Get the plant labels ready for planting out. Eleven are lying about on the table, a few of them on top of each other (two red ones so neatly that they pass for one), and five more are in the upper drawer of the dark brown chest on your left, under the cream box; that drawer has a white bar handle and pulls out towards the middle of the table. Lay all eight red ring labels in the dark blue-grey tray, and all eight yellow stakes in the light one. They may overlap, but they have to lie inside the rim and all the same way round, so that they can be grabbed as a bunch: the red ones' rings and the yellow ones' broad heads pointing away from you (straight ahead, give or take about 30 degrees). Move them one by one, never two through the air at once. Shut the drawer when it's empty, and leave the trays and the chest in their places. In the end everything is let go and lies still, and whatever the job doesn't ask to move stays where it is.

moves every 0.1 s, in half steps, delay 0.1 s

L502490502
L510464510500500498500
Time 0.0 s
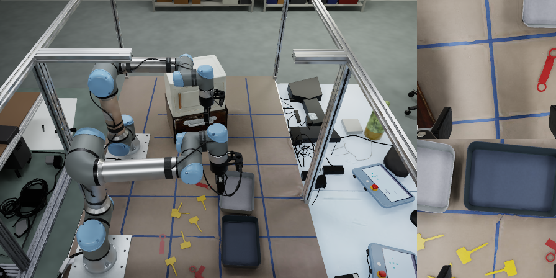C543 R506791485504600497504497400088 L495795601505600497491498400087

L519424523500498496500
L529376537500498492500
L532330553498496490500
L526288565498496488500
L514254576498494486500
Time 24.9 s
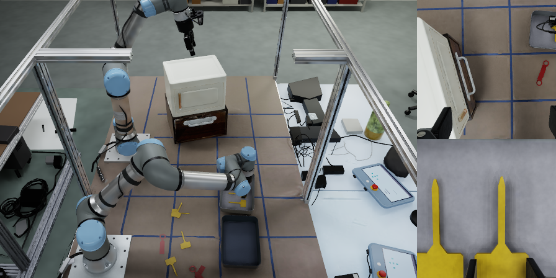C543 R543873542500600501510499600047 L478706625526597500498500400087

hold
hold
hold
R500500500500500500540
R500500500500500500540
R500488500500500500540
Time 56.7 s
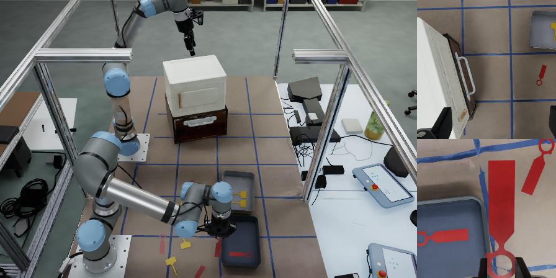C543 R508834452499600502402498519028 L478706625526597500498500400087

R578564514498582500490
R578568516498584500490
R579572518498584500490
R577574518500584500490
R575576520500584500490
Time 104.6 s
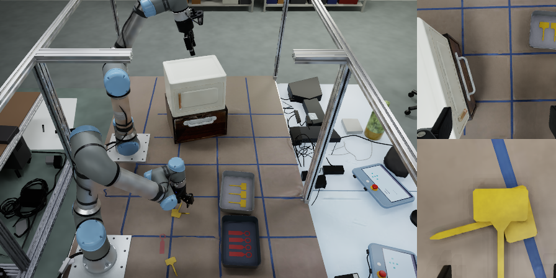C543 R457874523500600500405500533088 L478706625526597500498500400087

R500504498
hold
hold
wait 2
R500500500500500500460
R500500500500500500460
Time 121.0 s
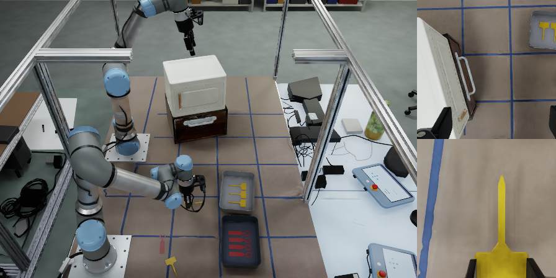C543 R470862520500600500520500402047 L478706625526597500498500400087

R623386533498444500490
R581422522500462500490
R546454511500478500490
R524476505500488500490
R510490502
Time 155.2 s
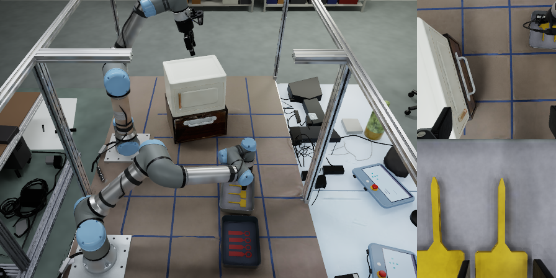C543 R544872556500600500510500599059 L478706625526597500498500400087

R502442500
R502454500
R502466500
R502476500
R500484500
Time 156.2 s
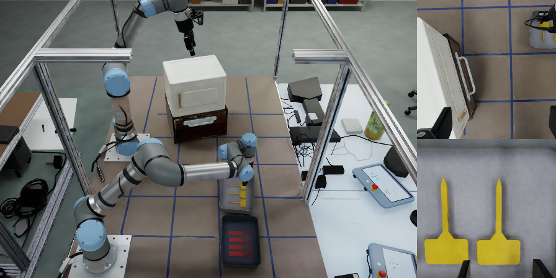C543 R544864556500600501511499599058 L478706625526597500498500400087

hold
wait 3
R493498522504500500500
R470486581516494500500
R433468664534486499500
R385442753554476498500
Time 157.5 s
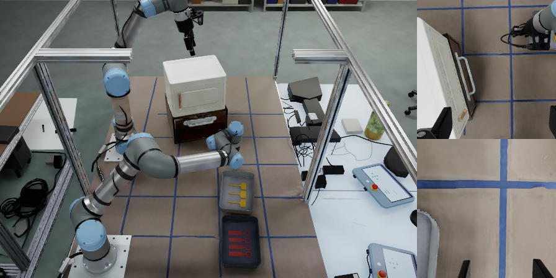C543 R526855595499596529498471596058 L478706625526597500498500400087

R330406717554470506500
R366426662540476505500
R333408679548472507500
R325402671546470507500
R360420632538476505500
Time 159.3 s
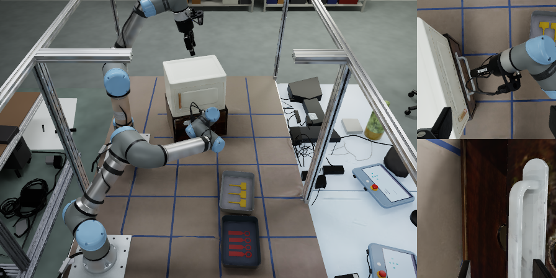C543 R486835641483576563480435574058 L478706625526597500498500400087

R495544530
R498528516
R500516508
R500510504
R502506502
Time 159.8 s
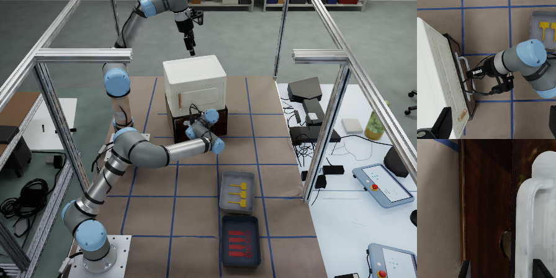C543 R485840645483576563480435574058 L478706625526597500498500400087

R502506502
R502504500
R502504500
R502504500
R502504500
R502506500
R502504500
R502504500
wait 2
R513502478
R540502419
R569502338498500500500
R591500255
R576500286
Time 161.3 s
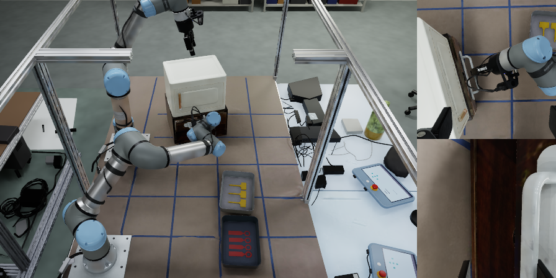C543 R489841637483576562480435574058 L478706625526597500498500400087

R567502258
R547502265
R532502293
R518502347
R507500404
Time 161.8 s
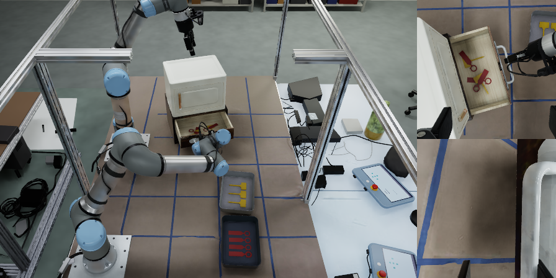C543 R499842603483577562480436574058 L478706625526597500498500400087

R503500448
R501498474
R500498490
hold
R500498504
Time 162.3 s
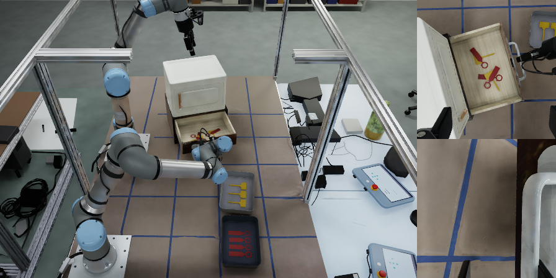C543 R500842593483577562480436574058 L478706625526597500498500400087

R500498506
R500498506
R500498506
R500498506
R500498506
R498500506
R498502504
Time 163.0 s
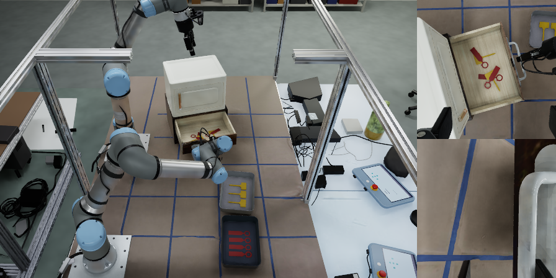C543 R500841593483577562480436574058 L478706625526597500498500400087

hold
hold
hold
hold
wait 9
R502488494502500500530
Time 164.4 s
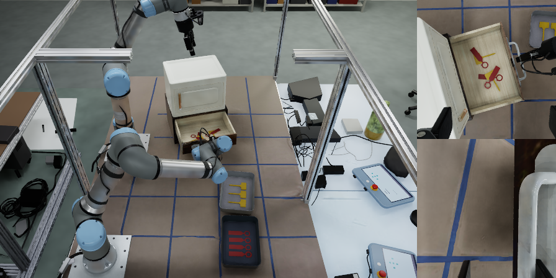C543 R500842593483577562480436574058 L478706625526597500498500400087

R504478488502500500530
R506468484502500500530
R505462480502500500529
R505458478502500500515
R507456478
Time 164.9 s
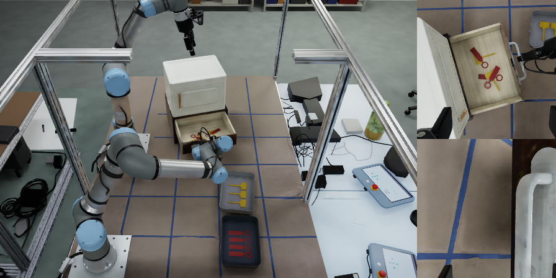C543 R500839591483576562480436574087 L478706625526597500498500400087

R507454478
R507456480
R506466486
R504476492
R502486496
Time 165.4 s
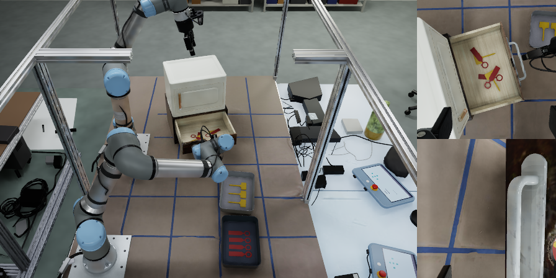C543 R501833588483576562480435574088 L478706625526597500498500400087

R502490498
R500494500
hold
hold
hold
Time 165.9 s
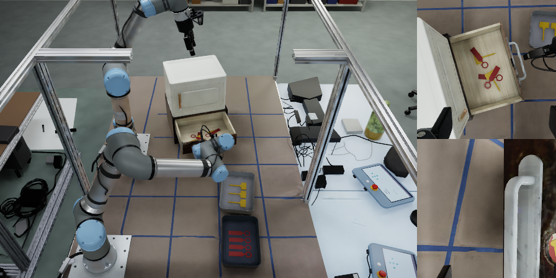C543 R501832588483576563480435573088 L478706625526597500498500400087

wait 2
R500500504500498498500
R500500506498494496500
R498498512498488490500
R497496518496478486500
R495498526493470480500
R493496532493460474500
R491494538491452468500
R489490544491444464500
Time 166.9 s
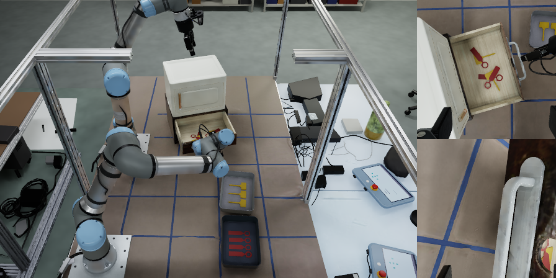C543 R501830591482579559466439571088 L478706625526597500498500400087

R485486548489436460500
R481484553489428456500
R478480557489420454500
R474476559487414454500
R470474561487408452500
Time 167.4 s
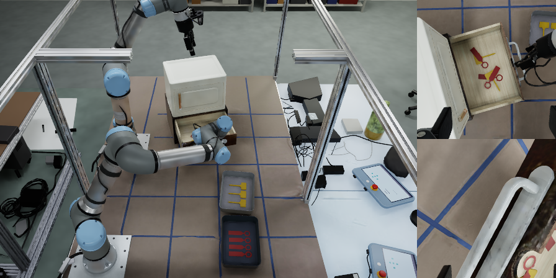C543 R499828598482585549432453557088 L478706625526597500498500400087

R466470561487404454500
R462466559487400454500
R458464557485398454500
R454460555485396456500
R449458553485394458500
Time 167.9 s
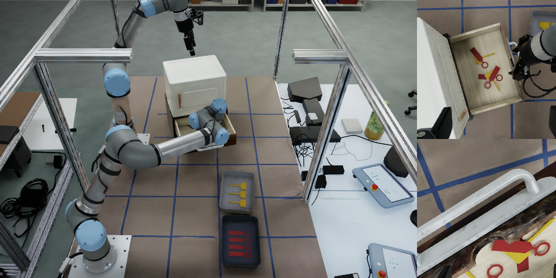C543 R494822607483593534404476517088 L478706625526597500498500400087

R447456549483394462500
R447456545483396464500
R445456542483398466500
R447456538483402470500
R447456534483406472500
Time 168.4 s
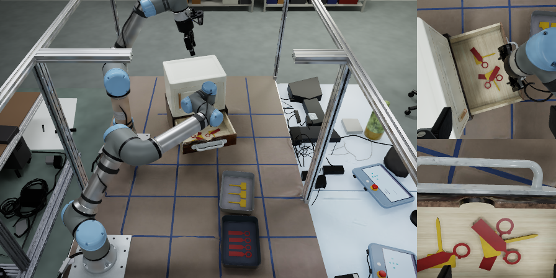C543 R487815614488598518406495465088 L478706625526597500498500400087

R449458529483412476500
R451460525483418478500
R455464523484426482500
R461470519486434484500
R466474515488446488500
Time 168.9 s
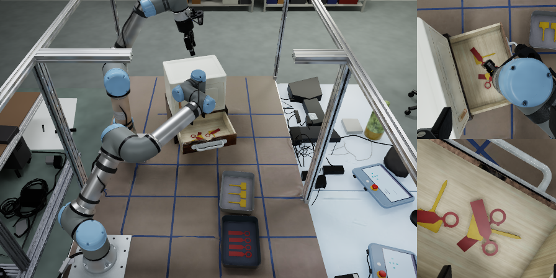C543 R479808618495600506430501428088 L478706625526597500498500400087

R472482511490456490500
R480488509492468494500
R486494506494480496500
R492498504496488498500
R496502502498494498500
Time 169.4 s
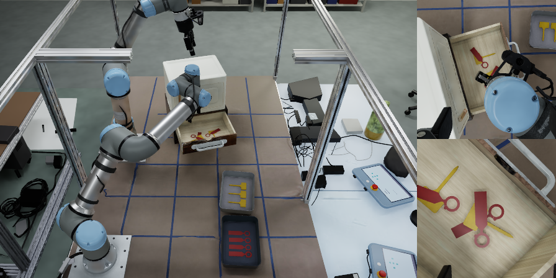C543 R475805620499600501447501415088 L478706625526597500498500400087

R498504500
R498504500
R498504500
hold
hold
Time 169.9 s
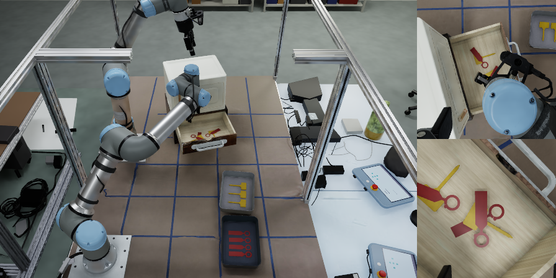C543 R475805620500600501449500414088 L478706625526597500498500400087

hold
R500522508
R501572524
R497640542
R492700554
R486730554
R483706542
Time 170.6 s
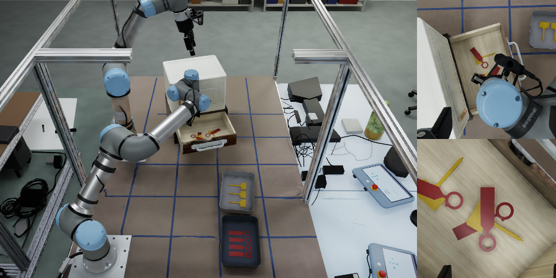C543 R475818625500600501449501414088 L478706625526597500498500400087

R485652528
R488598516
R492556508
R496530504
R498518500
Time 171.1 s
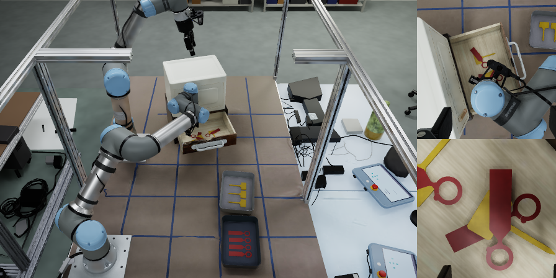C543 R473838629500600501449501414088 L478706625526597500498500400087

R500512500
R500508500
R500506500
R500506500
R500506500
R500506500
R500506500
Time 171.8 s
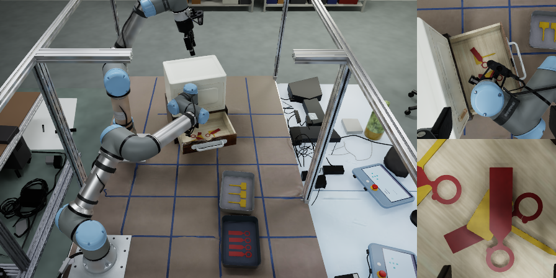C543 R473840629500600501449501414088 L478706625526597500498500400087

R500504500
hold
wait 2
R498508502
R496528504
R494538504
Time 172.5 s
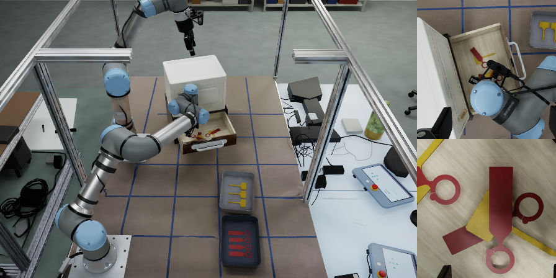C543 R473840629500600500449500414088 L478706625526597500498500400087

R494536504
R494526502
R496516500
R498508500
R498504500
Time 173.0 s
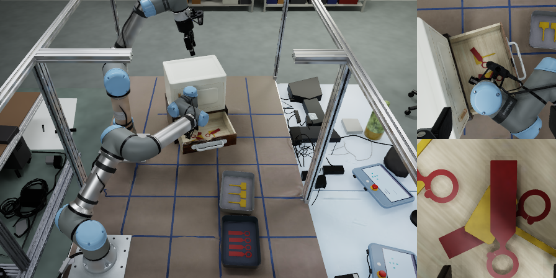C543 R472845630500600500449500414088 L478706625526597500498500400087

hold
hold
R500502500500502500460
R500502500500502500460
R500502500500502500460
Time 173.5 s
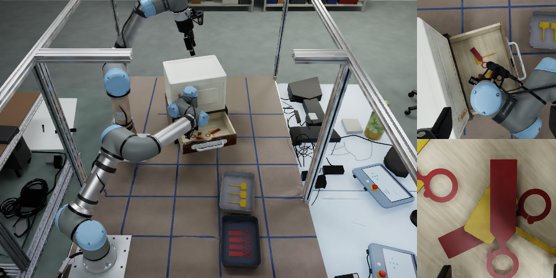C543 R472845630500600500449500414088 L478706625526597500498500400087

hold
R500502498500500500460
R500502498500500500460
R500502498500500500460
R500500500500500500460
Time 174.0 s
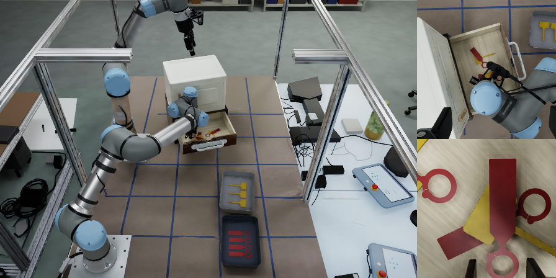C543 R472845630500600500448500414041 L478706625526597500498500400087

R500498500500500500466
R500496500500500500472
R500496500500498500472
R500496500500498500472
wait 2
R501444478500506500490
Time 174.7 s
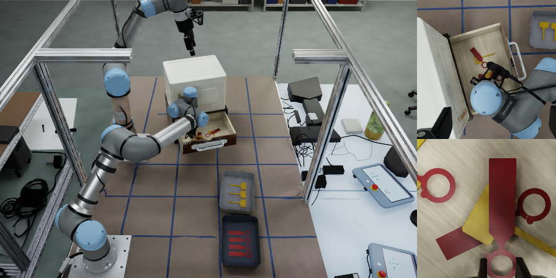C543 R472845630500600500448500414028 L478706625526597500498500400087

R496330424500522500490
R484222364500536500490
R486244372500534500490
R485306396500526500490
R481336404500522500490
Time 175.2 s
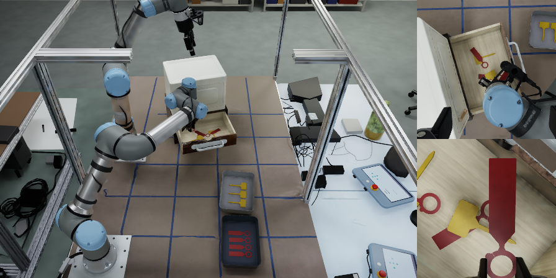C543 R471821619500600500440500420028 L478706625526597500498500400087

R486394434500514500490
R491426454500510500490
R493456472500506500490
R498476484
R500488490
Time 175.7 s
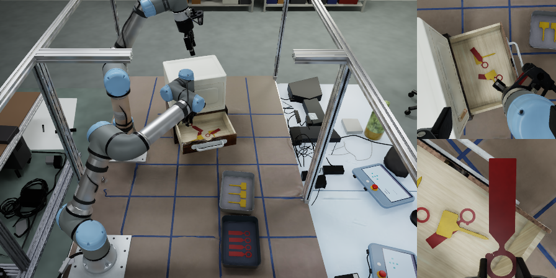C543 R469806610500600500434500424028 L478706625526597500498500400087

R500492494
R502496496
R502496496
R502496496
R502496496
R502496496
R502496496
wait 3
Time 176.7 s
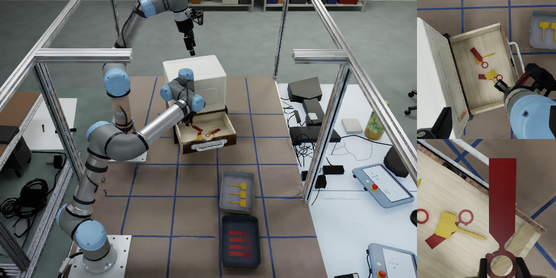C543 R469805609500600500434500425028 L478706625526597500498500400087

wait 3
R506506498500504500490
R528516485500514500490
R561530464500528500490
R602548437500548500490
R643568406500568500490
R678588371500586500490
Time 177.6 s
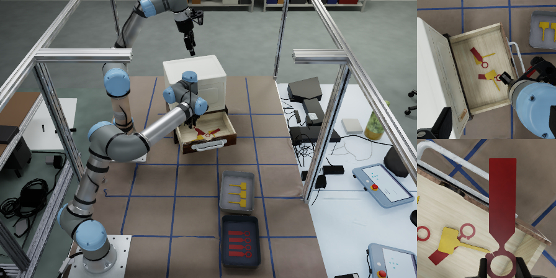C543 R475807605500600500426500433028 L478706625526597500498500400087

R705606334500604502490
R664588361500584502490
R675598333500594502490
R681610303502606502490
R644592338500586500490
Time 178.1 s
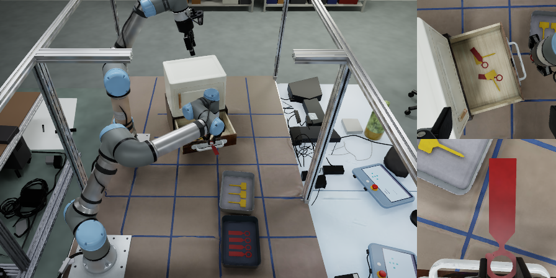C543 R502820583499600500404499473028 L478706625526597500498500400087

R656606300500602500490
R612580349500576500490
R625594304500592500490
R629610262500608500490
R604592301500590502490
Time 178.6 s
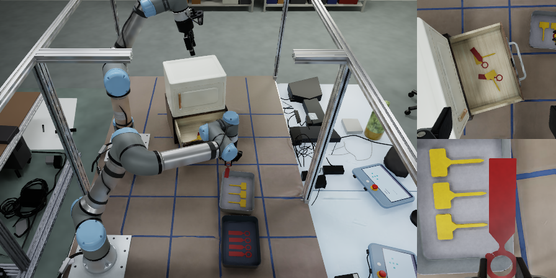C543 R523834556500600501402499521028 L478706625526597500498500400087

R605606263500604502490
R571578324500578502490
R570592288500592500490
R565604256500604500490
R548584299500584500490
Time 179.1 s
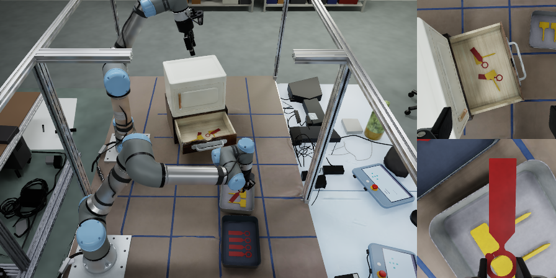C543 R538848524500600501424499565028 L478706625526597500498500400087

R542592275500594500490
R529592267500598500490
R519594257500602500490
R511574310500580500490
R501570320500576502490
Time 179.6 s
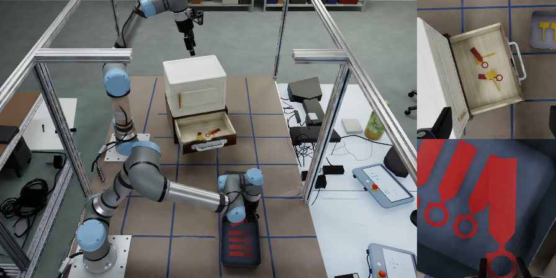C543 R544862490500600500465500594028 L478706625526597500498500400087

R494562342500568502490
R490556360500560502490
R491544390500548500490
R492532426500532500490
R495520458500518500490
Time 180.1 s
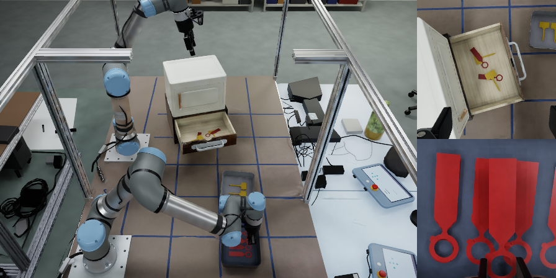C543 R544870466500600500498500600028 L478706625526597500498500400087

R497512480500510500490
R500508492
R500506496
R500504498
R500504500
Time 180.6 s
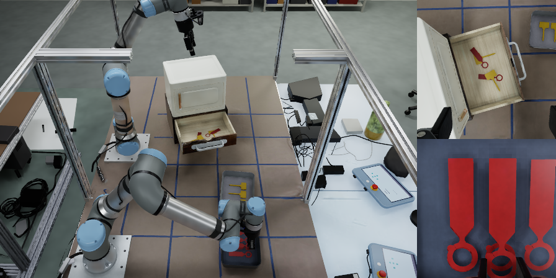C543 R543871462500600500504500600028 L478706625526597500498500400087

R500504500
R500504500
R500504500
R500504500
R500504500
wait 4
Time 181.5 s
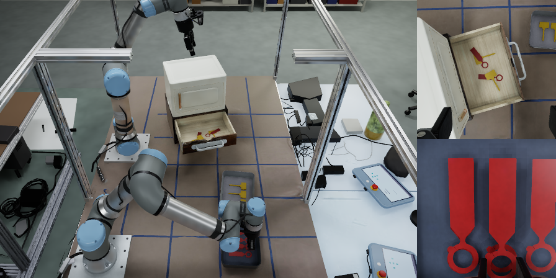C543 R543872462500600500505500600028 L478706625526597500498500400087

hold
R500498500500500500540
R500500500500500500540
R500488500500500500540
R500476500500500500540
R500464500500500500539
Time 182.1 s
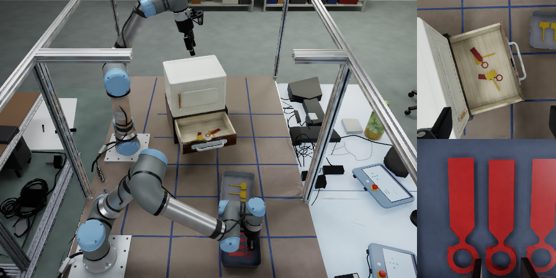C543 R543872462500600500505500600044 L478706625526597500498500400087

R502452500500500500526
R502446500500500500512
R502444500500500500509
R502444500
R502448500
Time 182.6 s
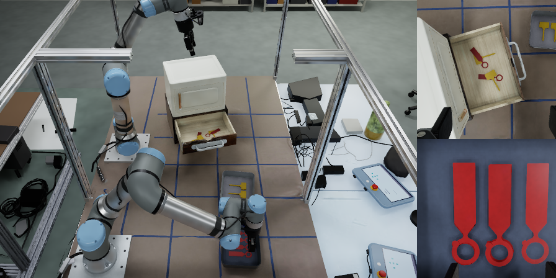C543 R543866462499600500505500600077 L478706625526597500498500400087

R502460500
R500472500
R500480500
R500488500
R502490500
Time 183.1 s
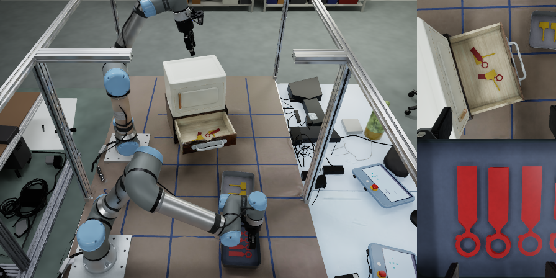C543 R543862462499600500505500600077 L478706625526597500498500400087

R502492500
R502492500
R502494500
R502494500
R502494500
R502494500
R500496500
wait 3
